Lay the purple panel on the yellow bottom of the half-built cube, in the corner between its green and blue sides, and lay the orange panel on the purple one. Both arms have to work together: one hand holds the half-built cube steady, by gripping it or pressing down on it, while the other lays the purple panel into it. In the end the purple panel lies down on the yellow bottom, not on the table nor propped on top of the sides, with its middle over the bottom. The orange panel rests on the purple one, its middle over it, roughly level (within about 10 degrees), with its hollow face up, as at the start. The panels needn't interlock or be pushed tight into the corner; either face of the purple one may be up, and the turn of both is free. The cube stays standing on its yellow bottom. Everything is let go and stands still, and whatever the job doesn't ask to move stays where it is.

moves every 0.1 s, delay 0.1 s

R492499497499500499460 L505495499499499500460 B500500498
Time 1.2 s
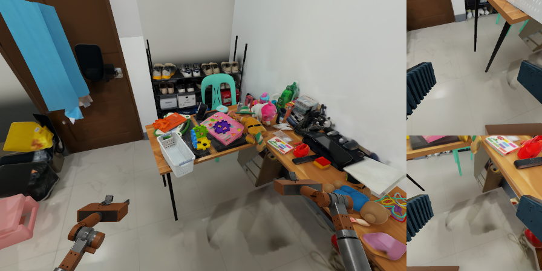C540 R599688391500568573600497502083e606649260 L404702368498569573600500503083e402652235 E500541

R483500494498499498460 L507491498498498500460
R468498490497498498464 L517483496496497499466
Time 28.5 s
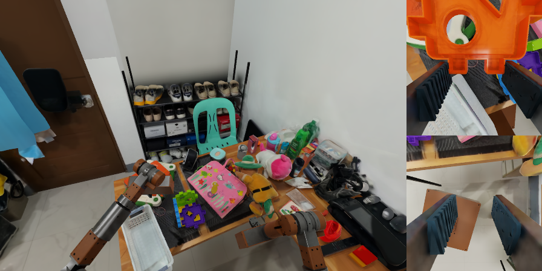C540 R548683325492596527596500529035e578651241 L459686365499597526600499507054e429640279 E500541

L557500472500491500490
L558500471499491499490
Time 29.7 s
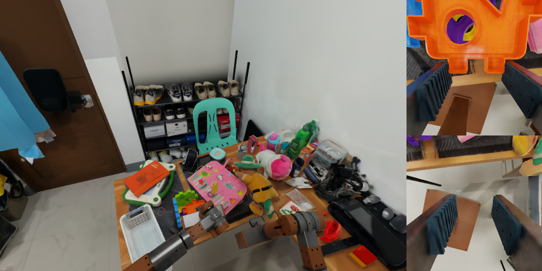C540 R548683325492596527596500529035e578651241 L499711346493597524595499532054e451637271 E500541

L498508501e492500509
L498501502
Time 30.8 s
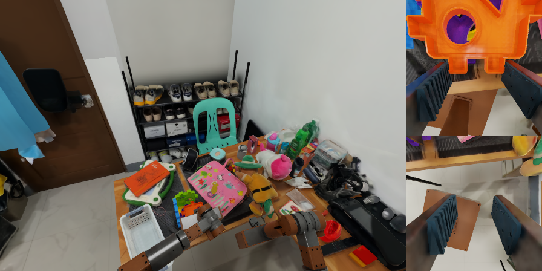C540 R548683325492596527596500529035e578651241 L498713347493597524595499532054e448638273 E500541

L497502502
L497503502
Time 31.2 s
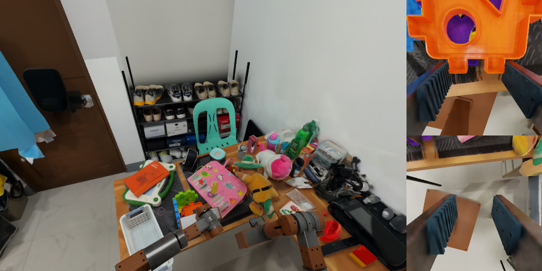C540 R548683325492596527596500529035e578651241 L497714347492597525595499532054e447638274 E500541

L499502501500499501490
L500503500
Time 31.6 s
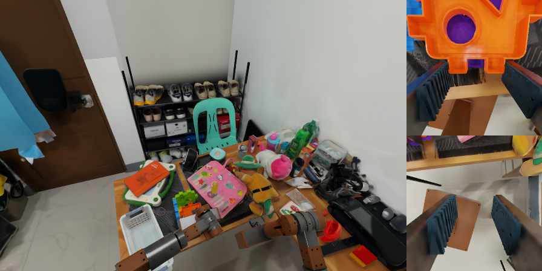C540 R548683325492596527596500529035e578651241 L497716347492597524595500532054e446638275 E500541

L499501501
L500502500
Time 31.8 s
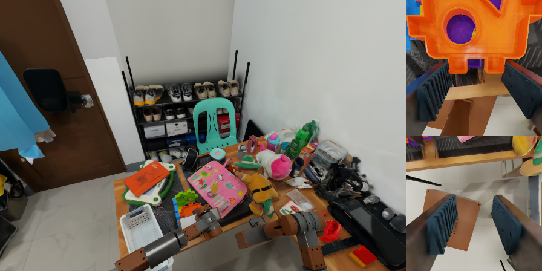C540 R548683325492596527596500529035e578651241 L496716348492597524595500532054e446638276 E500541

L500504500
L500504500
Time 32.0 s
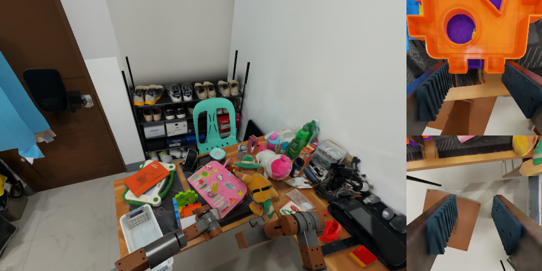C540 R548683325492596527596500529035e578651241 L497717348491596525595500532054e446637276 E500541

L500500500
L500500500
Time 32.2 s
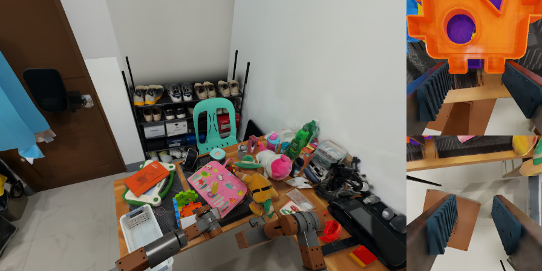C540 R548683325492596527596500529035e578651241 L497717348492596525595500532054e446637276 E500541

hold
L500499499
L500498499
hold
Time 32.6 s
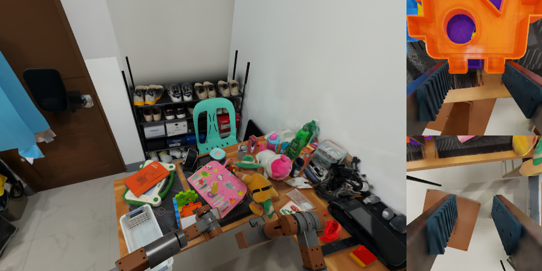C540 R548683325492596527596500529035e578651241 L497717348492596525595500532054e446637276 E500541

hold
L500500500500500500519
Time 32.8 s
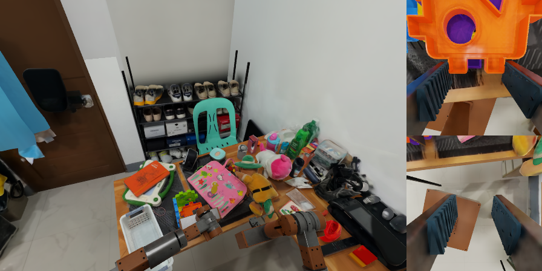C540 R548683325492596527596500529035e578651241 L497717348492596525595500532057e446638276 E500541

L500500500500500500519
L500500500500500500512
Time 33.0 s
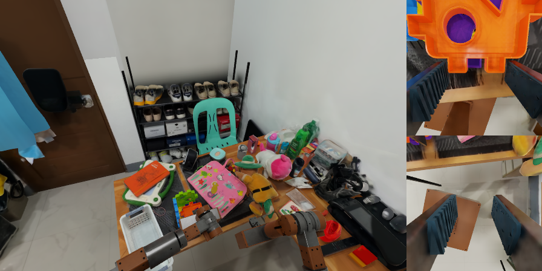C540 R548683325492596527596500529035e578651241 L497717348492596525595500532071e446638276 E500541

hold
hold
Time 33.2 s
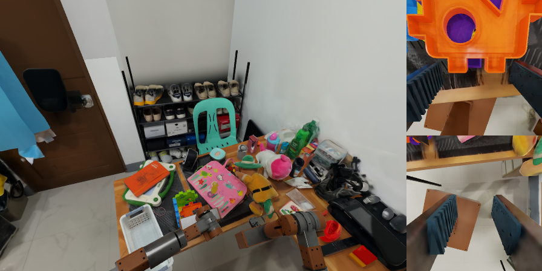C540 R548683325492596527596500529035e578651241 L497716348492597525595500533071e446638276 E500541

hold
L501491497
L502483494
L499469491
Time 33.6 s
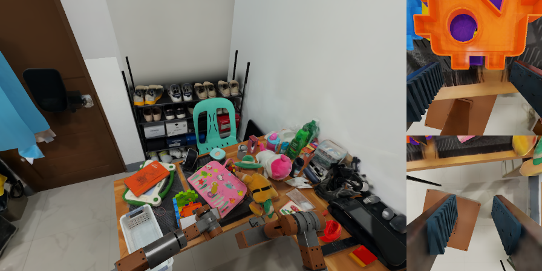C540 R548683325492596527596500529035e578651241 L497711346491597524594500533071e446639274 E500541

L496456489
L491451490
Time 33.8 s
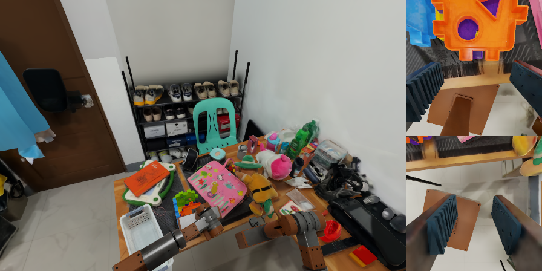C540 R548683325492596527596500529035e578651241 L495701344491597524594500533071e445640273 E500541

L486448493
L487455495
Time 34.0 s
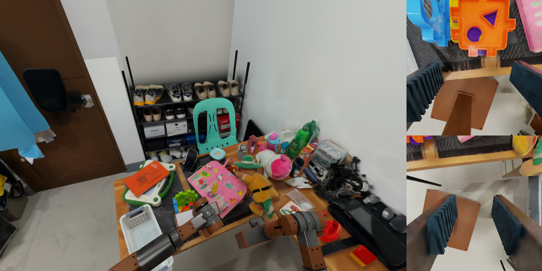C540 R548683325492596527596500529035e578651241 L492690342491597524594500533071e444640272 E500541

L490463496
L493473497e504499497
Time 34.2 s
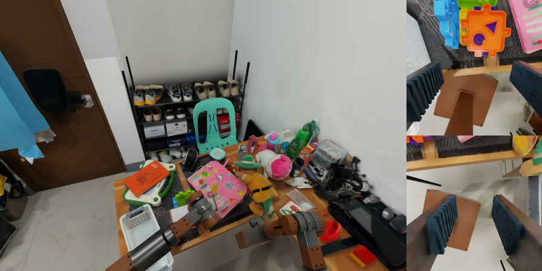C540 R548683325492596527596500529035e578651241 L490684341491597524594500533071e444640272 E500541

L496483499e505499497
L499492499
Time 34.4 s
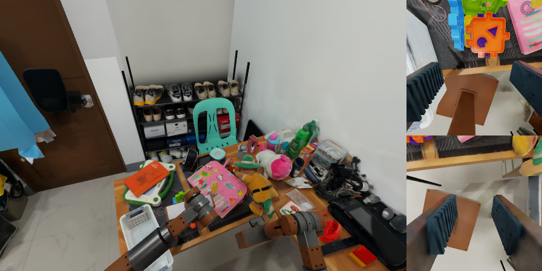C540 R548683325492596527596500529035e578651241 L489680341491597525595500533071e444640272 E500541

L500498500
hold
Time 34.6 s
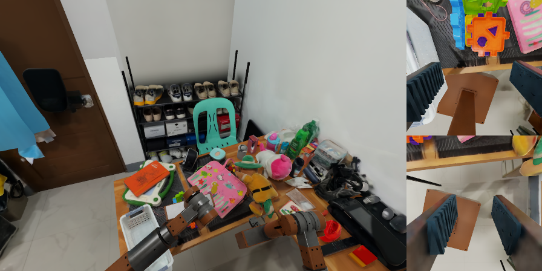C540 R548683325492596527596500529035e578651241 L489680341491597525595500533071e444640272 E500541

hold
hold
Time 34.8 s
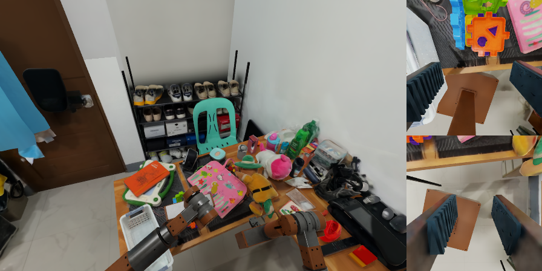C540 R548683325492596527596500529035e578651241 L489680341491597525595500533071e444640272 E500541

hold
hold
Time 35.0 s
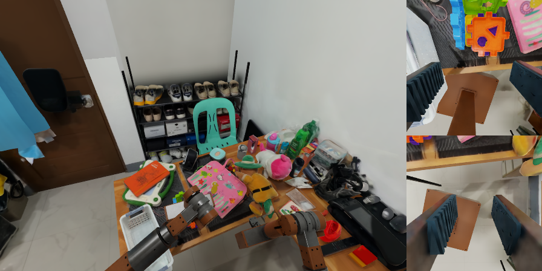C540 R548683325492596527596500529035e578651241 L489680341491597525595500533071e444640272 E500541

hold
hold
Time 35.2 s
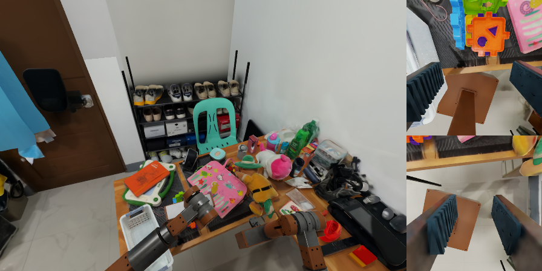C540 R548683325492596527596500529035e578651241 L489680341491597525595500533071e444640272 E500541

hold
hold
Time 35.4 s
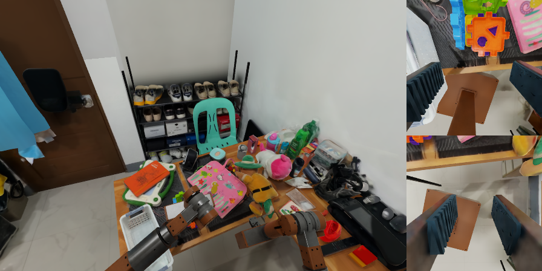C540 R548683325492596527596500529035e578651241 L489680341491597525595500533071e444640272 E500541

hold
hold
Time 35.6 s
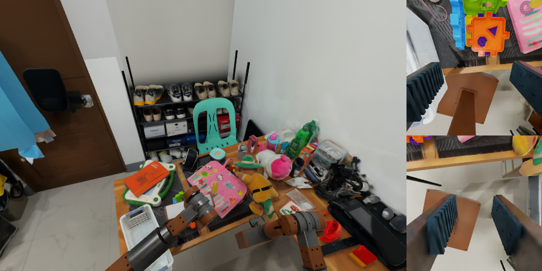C540 R548683325492596527596500529035e578651241 L489680341491597525595500533071e444640272 E500541

hold
hold
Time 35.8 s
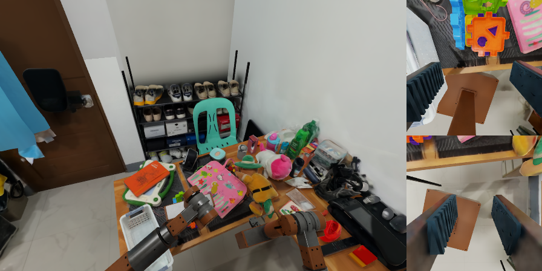C540 R548683325492596527596500529035e578651241 L489680341491597525595500533071e444640272 E500541

done
